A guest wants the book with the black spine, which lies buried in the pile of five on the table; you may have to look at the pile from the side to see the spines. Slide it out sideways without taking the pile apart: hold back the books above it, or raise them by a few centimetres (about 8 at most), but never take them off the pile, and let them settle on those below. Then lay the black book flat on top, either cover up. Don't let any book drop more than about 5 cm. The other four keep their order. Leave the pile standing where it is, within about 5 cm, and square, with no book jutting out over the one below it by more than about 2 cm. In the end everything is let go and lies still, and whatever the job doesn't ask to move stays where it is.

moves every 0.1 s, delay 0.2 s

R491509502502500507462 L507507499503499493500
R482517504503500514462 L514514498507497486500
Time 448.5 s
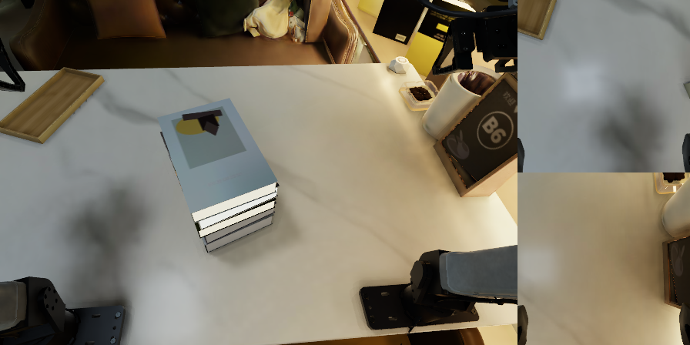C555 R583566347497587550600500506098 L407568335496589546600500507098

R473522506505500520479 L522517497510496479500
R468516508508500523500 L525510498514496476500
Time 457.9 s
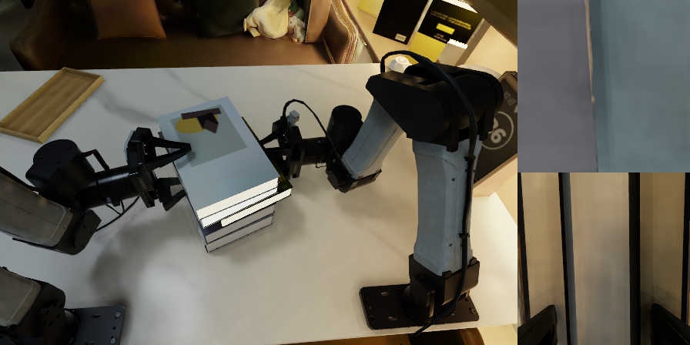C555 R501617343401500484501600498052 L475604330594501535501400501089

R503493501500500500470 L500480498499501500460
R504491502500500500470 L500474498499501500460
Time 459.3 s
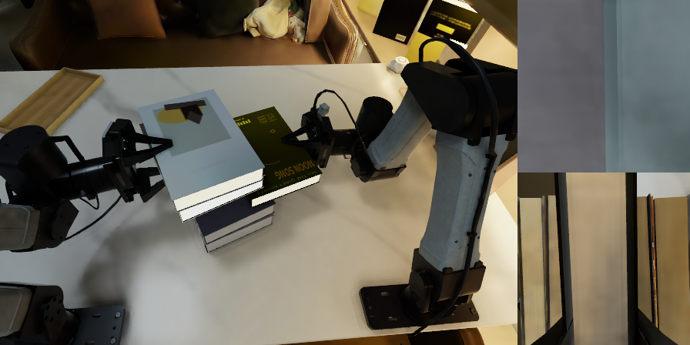C555 R518617352400501493501600495031 L468598329594503535501400505070

R525486509503507500490 L498502488505504499490
R516471504504504500490 L500509491505504499490
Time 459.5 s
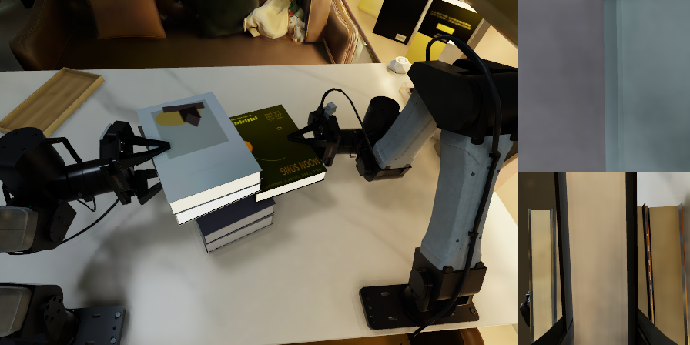C555 R522617354400501497501600494031 L467598327594503534501400506070

R511457501504502500490 L500515492505503499490
R509451501505502501490 L500516493505503499490
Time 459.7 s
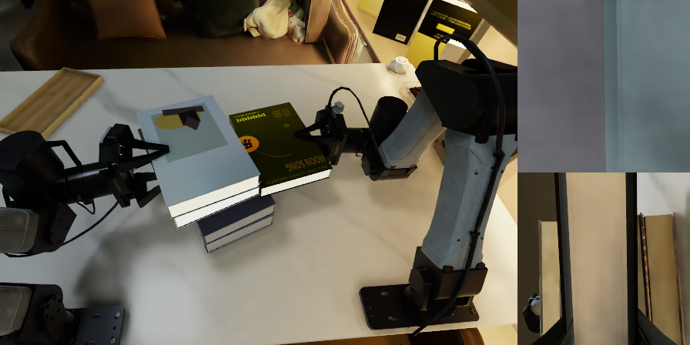C555 R524617356400501500501600493031 L466600327594503533501400506070

R509455501505502501490 L499512492507503500490
R509466502 L499505493510503501490
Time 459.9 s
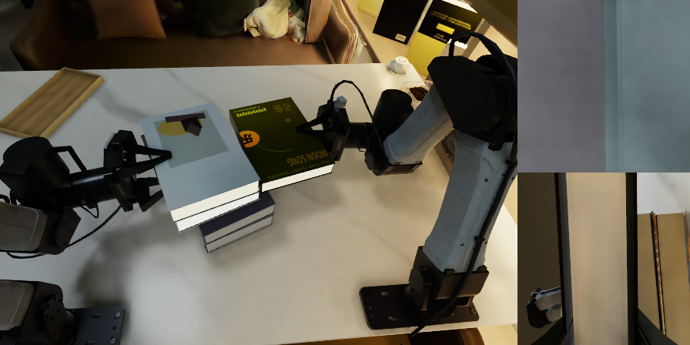C555 R524610356400501500501600495031 L467605327594504533501400510070

R509470503 L499503492511503501490
R509471503 L500505491509503502490
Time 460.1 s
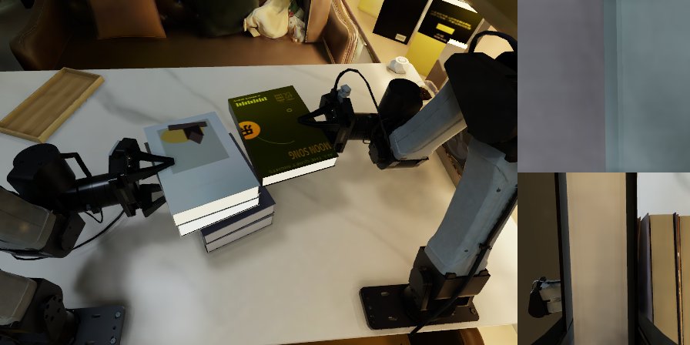C555 R525605355400500499500600498031 L467608327594505533501401511070

R509471504 L500505491507503502490
R509475505502503500490 L500504491505503501490
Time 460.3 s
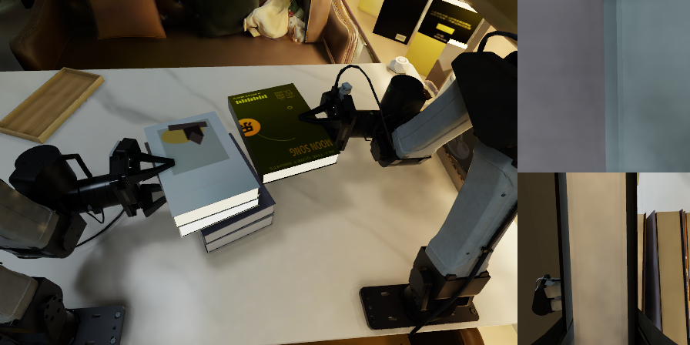C555 R525603355400500499500600497031 L466609327594505533502400508070

R509477506502503500490 L500505491504503501490
R509476507503503500490 L500506491503503501490
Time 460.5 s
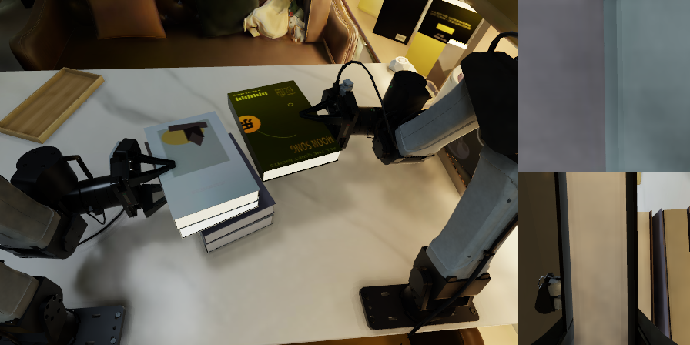C555 R525601354400500499501600495031 L467610327594505533503400506070

R509475508505503500490 L500506491502502501490
R509474508507503500490 L500507491
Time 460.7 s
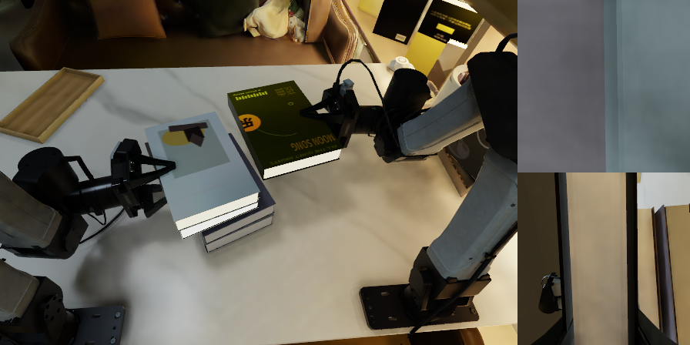C555 R525600354400501499501600492031 L467610327594505532504400504070

R509476507507503501490 L500508491
R509479507507503501490 L500508491
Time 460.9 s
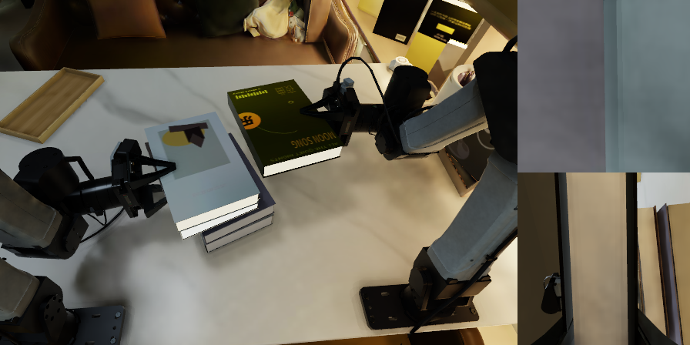C555 R525598354400501499501600491031 L467611327594505532504400503070

R509481507507503501490 L499507491
R509482507508503501490 L499507491
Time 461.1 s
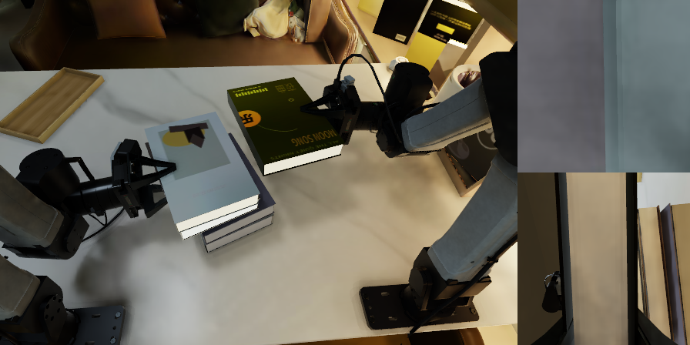C555 R525597354400501499501600491031 L467611327595504532504400502070

R509482507508503501490 L499506491
R509482507508503501490 L499506491
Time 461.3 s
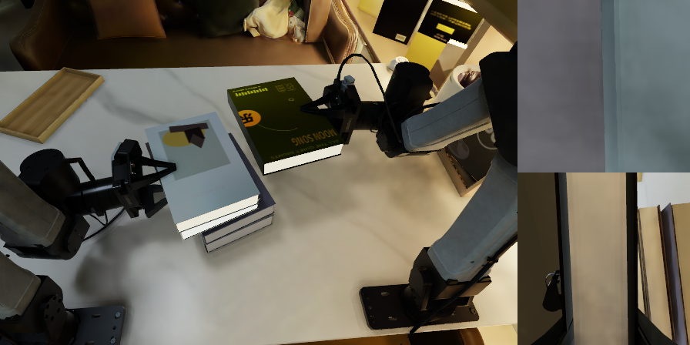C555 R525597354400501499501600491031 L467611327595504532504400502070

R507484506508502500490 L499506491
R504486504507501500490 L500506491
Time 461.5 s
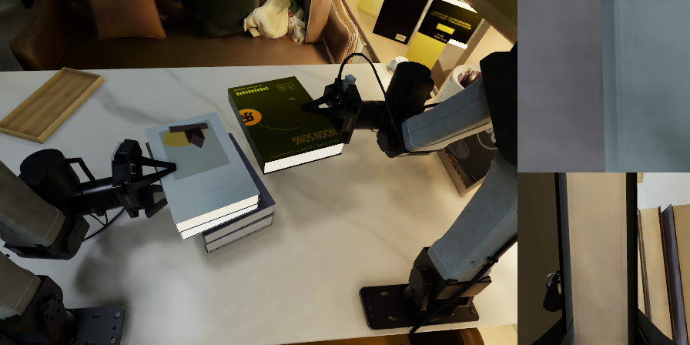C555 R525597355400501500501600491031 L467611327595504532504400502070

R501490501505500500490 L500506492498502501490
R500498499 L501506494498502501490
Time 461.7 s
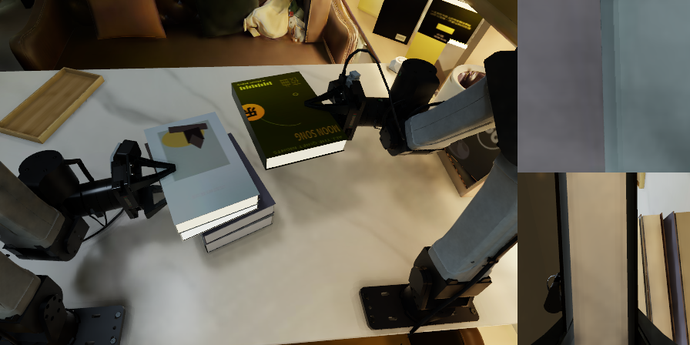C555 R526594356400501502500600495031 L466611327594504533504400501070

R500504499 L501505494498503501490
R500505500 L501505495498503501490
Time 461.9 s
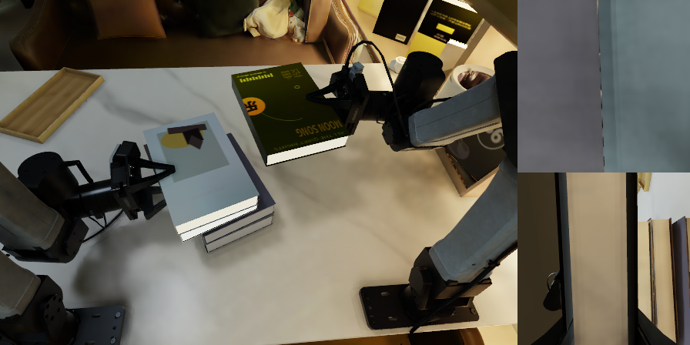C555 R527592356400500501500600499031 L466611326594504533504400501070

R500505500 L501505495498502501490
R500504500 L501504496498502501490
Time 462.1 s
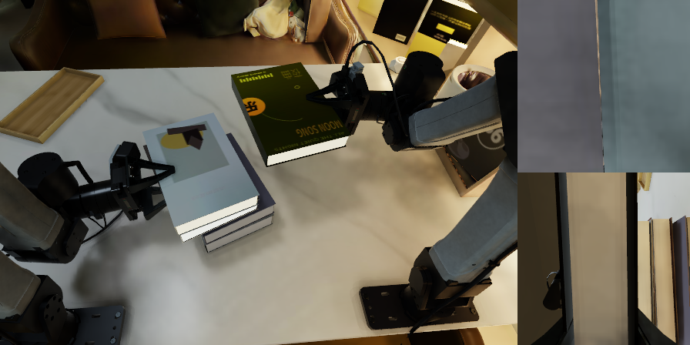C555 R527592356400500501500600499031 L466612326594504533504400501070

R500504500 L501504496
R500503500 L501504497
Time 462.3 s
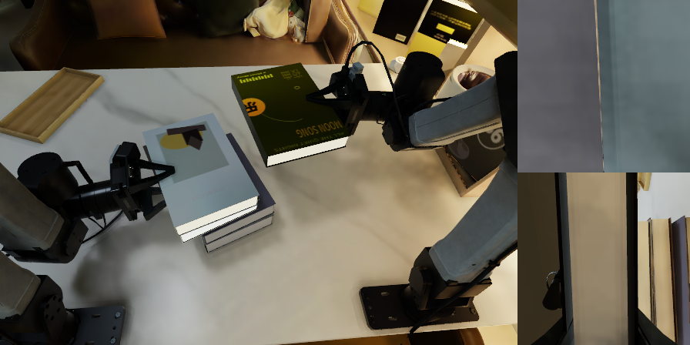C555 R527592356400500501500600499031 L466612326595504532504400501070

R500503500 L501504497
R500503500 L501504498
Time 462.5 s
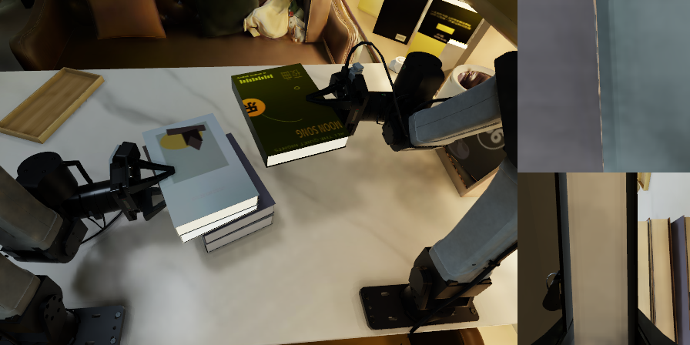C555 R527592356400500501500600499031 L466612326595504532504400501070

R500502500 L501503498
R500502500 L501503498
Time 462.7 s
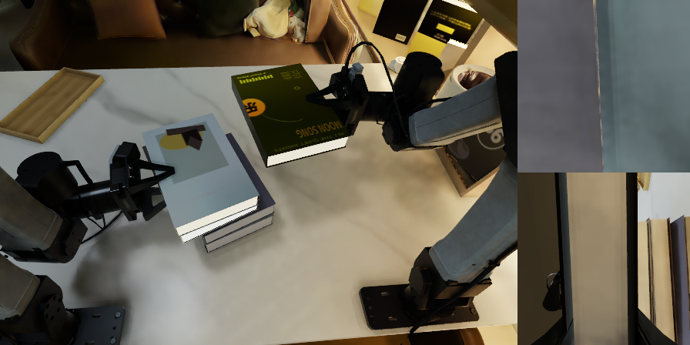C555 R527592356400500501500600499031 L466612325595505532504400501070

R500502500 L500503499
R500502500 L500503498
R500502500 L501503498
R500502500 L501503498
R500502500 L500503499
R500502500 L500503499
R500502500 L501503499
R490502494499499500490 L501503498499501500527
R480502488499498500490 L501503499499501500527
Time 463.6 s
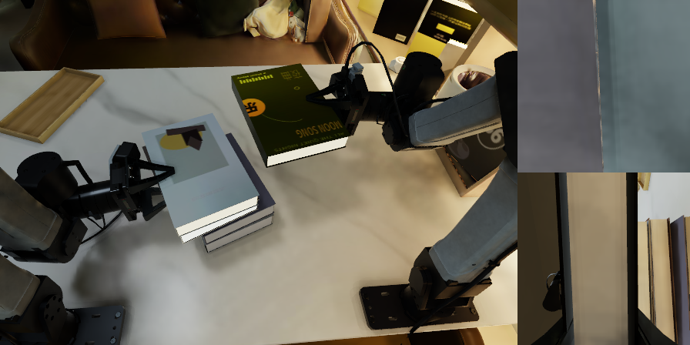C555 R527592356400500501500600499031 L466612325595505532504400501070

R469502482499497500490 L496503497498501500524
R460500477500496500490 L490498502498498498500
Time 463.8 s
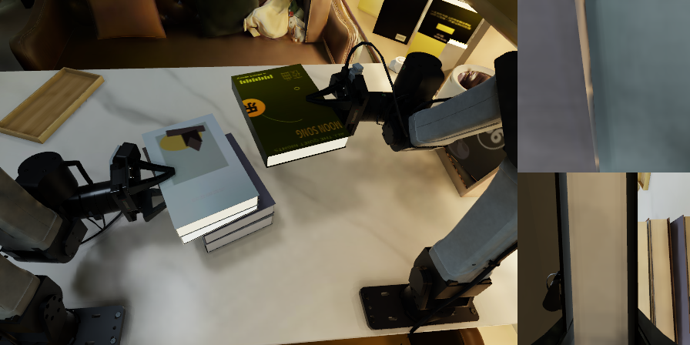C555 R526593356400500501500600498031 L466613324595505530505400501084

R467496482502497500490 L489496503498498498500
R468493484503499501490 L485495502498497498500
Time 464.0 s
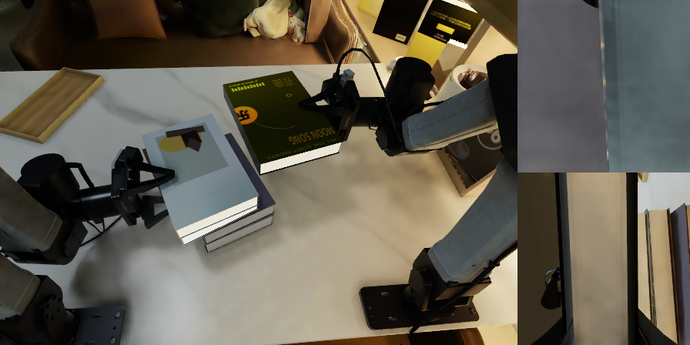C555 R521594352400501498501600495031 L466614323596506527506400501096

R467490484505499501490 L483494500499498498500
R471489485505500501490 L485494501499497498500
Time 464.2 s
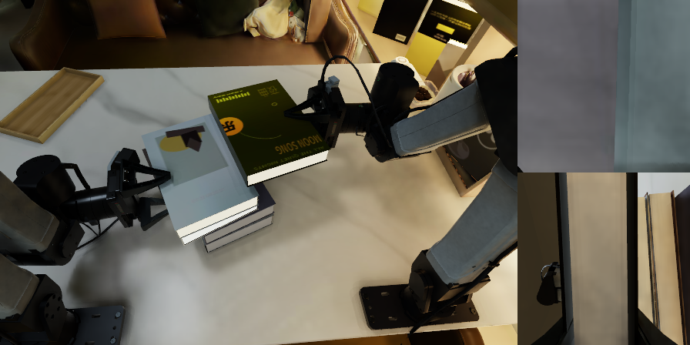C555 R516596349400501494502600493031 L465614322596505527505400501096

R468488482505498502490 L485493501499497498500
R470488483505499502490 L487494500499497498500
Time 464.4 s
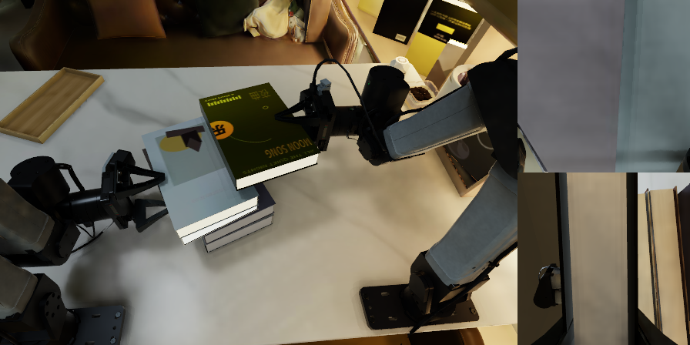C555 R511597346400502493503600493031 L462614321596505528505400502096

R471488484505499502490 L487494501499497498500
R474489485506500503490 L490494502499497499500
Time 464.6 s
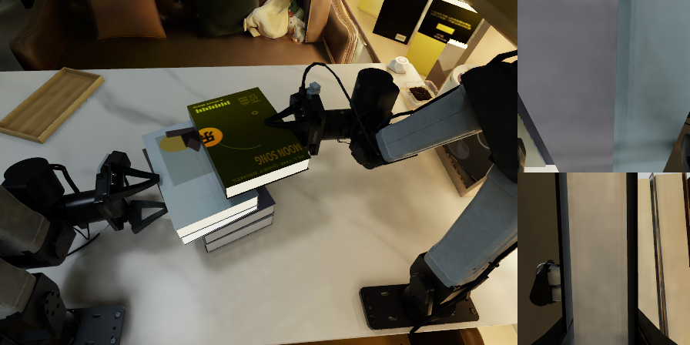C555 R506597344400503491503600493031 L460614321596504528504400501096

R479490488505500503490 L492495504499497499500
R482491491505501503490 L493495504499496499500
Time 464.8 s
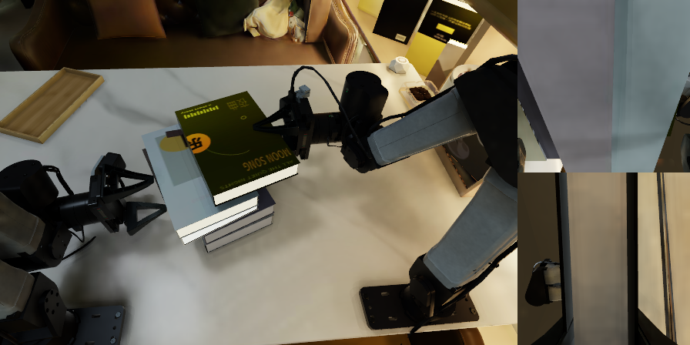C555 R501597341401503489504600493031 L458614320596503528503400501096

R487490494505501503490 L494496505498496499500
R491494496505501503490 L496496506498496500500
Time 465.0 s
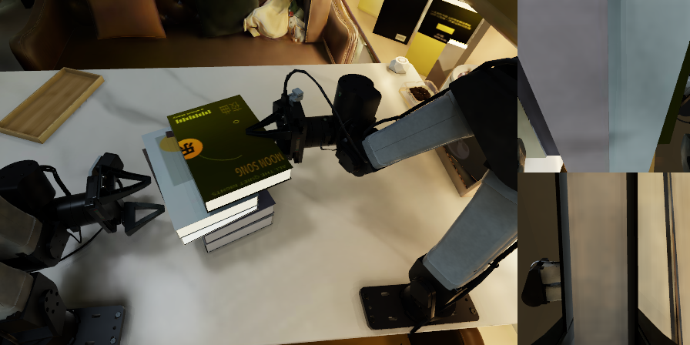C555 R498597339401503488504600493031 L457613319596502528502400500096

R494497498505501503490 L497496508499496500500
R495497498505500503490 L497496509499496500500
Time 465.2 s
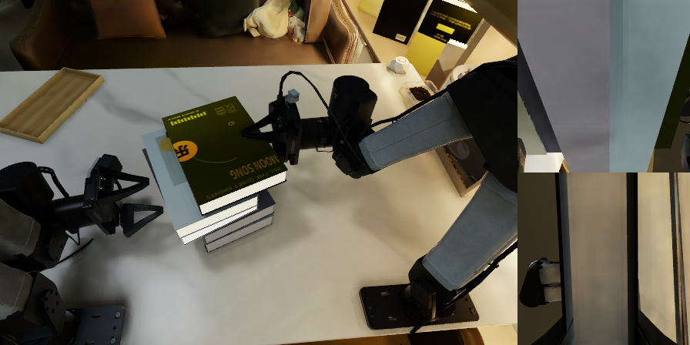C555 R497597338401503488504600494031 L457613319596502528502400501096

R495500498504500503490 L497496509498496500500
R496501497504500503490 L497496508498496500500
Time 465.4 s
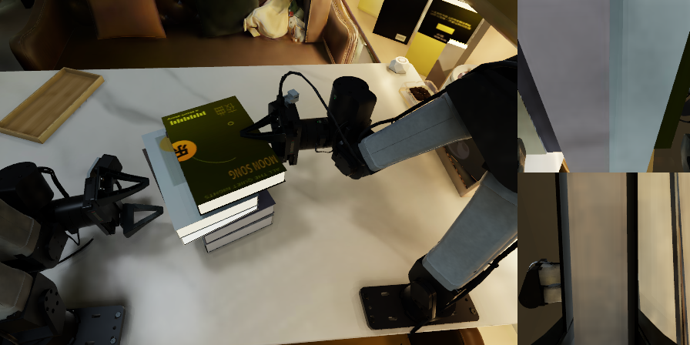C555 R497598338401503489504600494031 L457613318596502528502400501096

R496503497504500503490 L497497508498496500500
R496504497503500502490 L497497508499496500500
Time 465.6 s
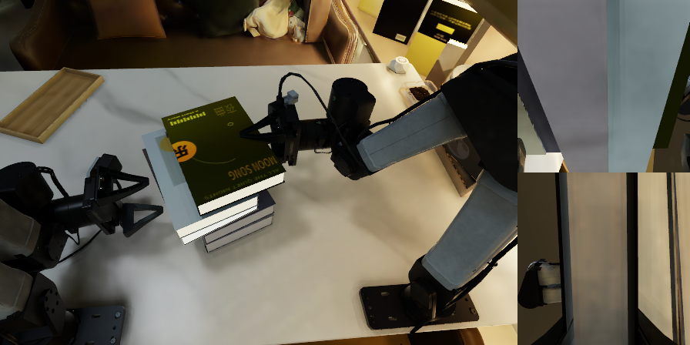C555 R496598338401503489503600495031 L457613319596502528502400501096

R496504497 L498497506500497500500
R497504497 L498498505
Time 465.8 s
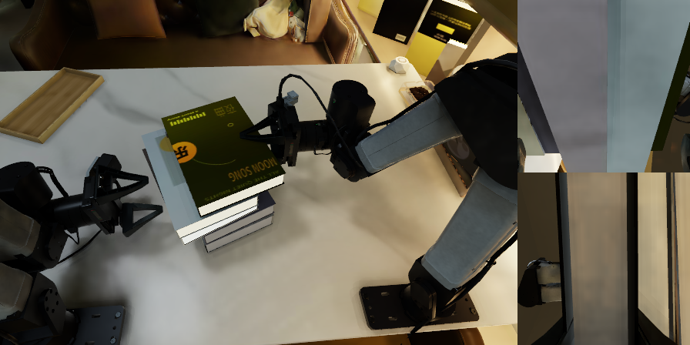C555 R496599338401502489502600497031 L457613319596502529502400502096

R497503497 L499500503
R497503497 L500501502
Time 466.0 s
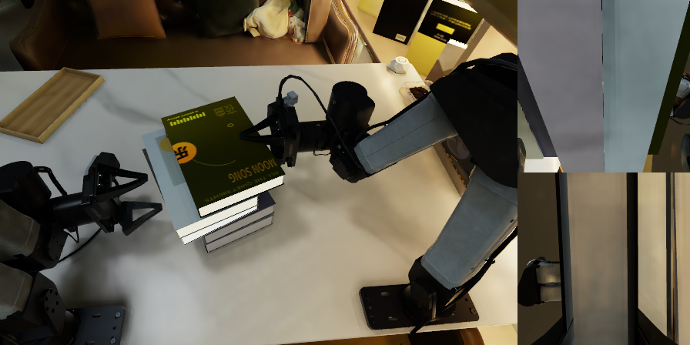C555 R496599338401502489502600498031 L456612320595502530502400502096

R497502497
R497502497
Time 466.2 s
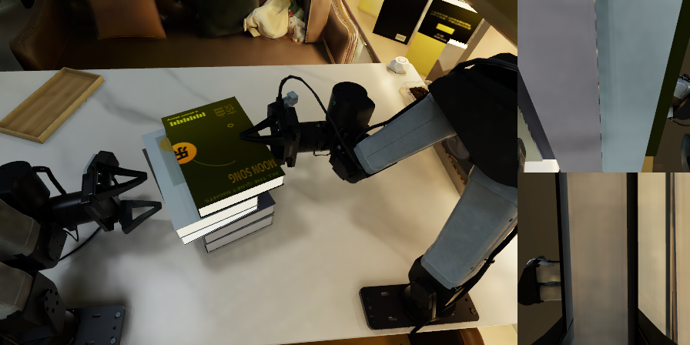C555 R496599338401501489502600498031 L456612320595502531502400501096

R497502497
R497502497
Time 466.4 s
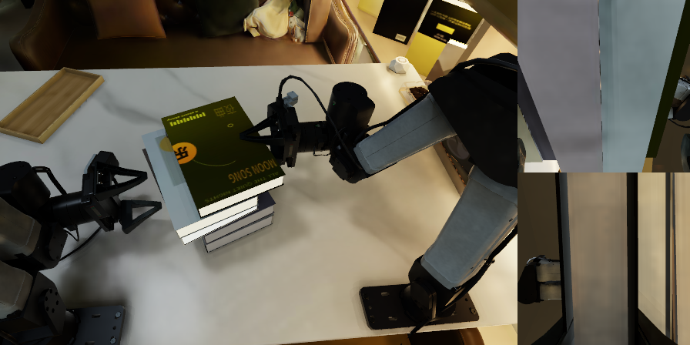C555 R496599338401501489502600498031 L456612321595502531502400502096

R497502498
R498501498
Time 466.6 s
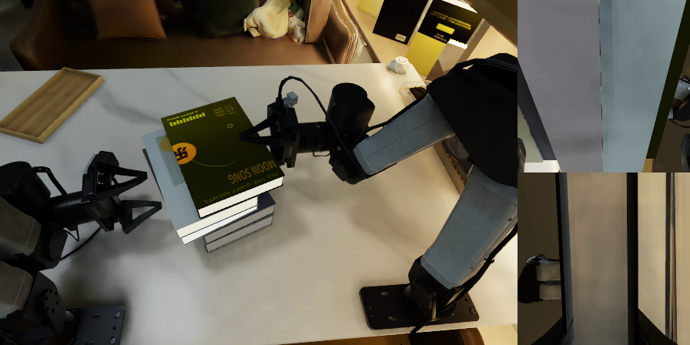C555 R496600338401501489501600499031 L456612321595502531502400502096

R499501499
hold
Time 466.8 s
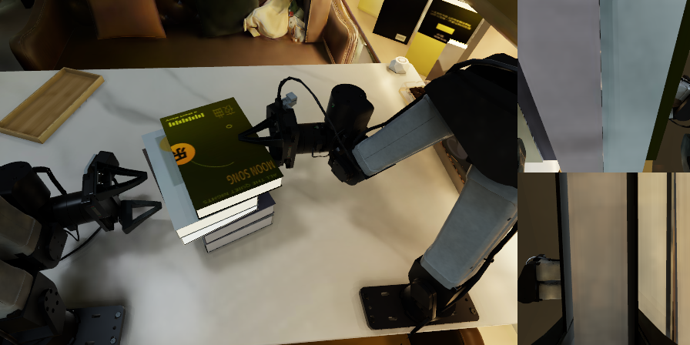C555 R496600338401501489501600499031 L456612321595502531502400502096

hold
hold
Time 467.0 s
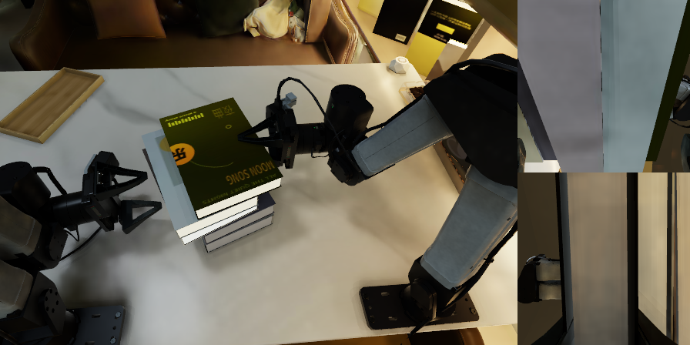C555 R495600337401501489501600499031 L456612321595502531502400502096

R500501499499499500525 L500500500500500500460
R500501499499499500525 L500500500500500500460
R500501499499500500523 L500500500500500500460
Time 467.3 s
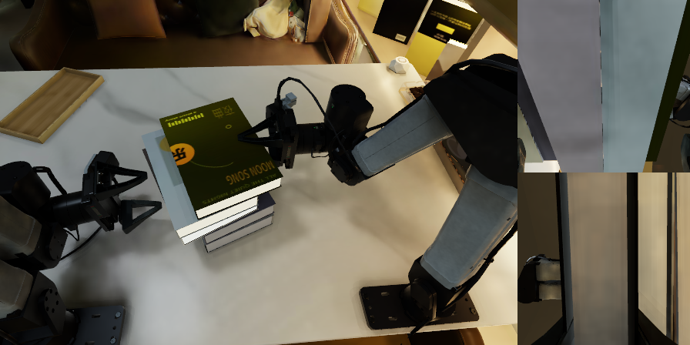C555 R495600337401501489501600499032 L456612321595502531502400502087

L500500500500500500472
L500500499500500500481
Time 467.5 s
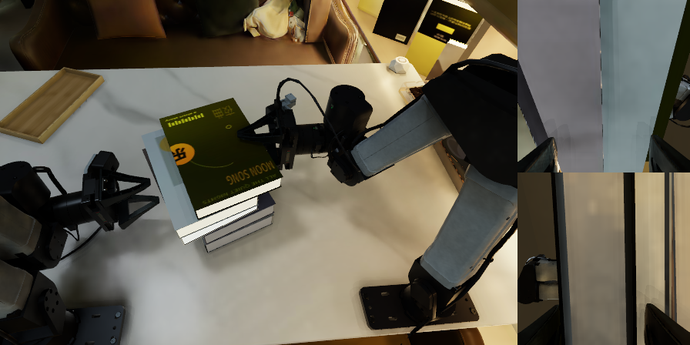C555 R495600337401501489501600498054 L456612321595502531502400502053

L500500499500500500495
hold
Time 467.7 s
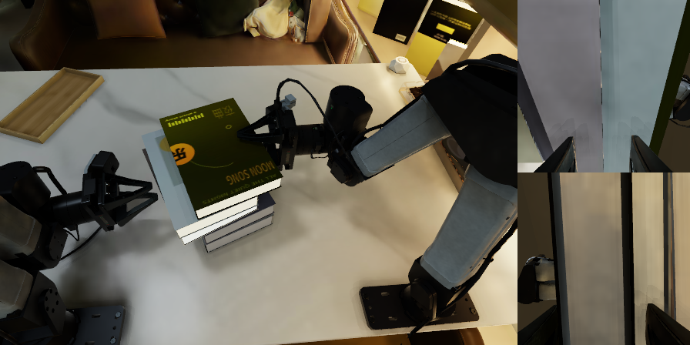C555 R495600337401501489501600497055 L456612321595502531502400502032

hold
hold
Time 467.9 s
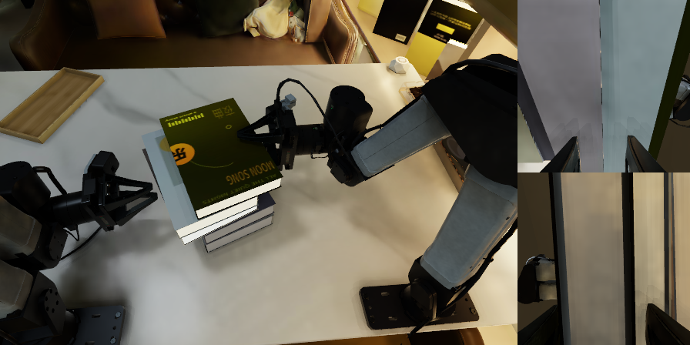C555 R495600337401501489501600497055 L456612321595502531502400502030

R508499505 L499500500
R515499509 L499500501
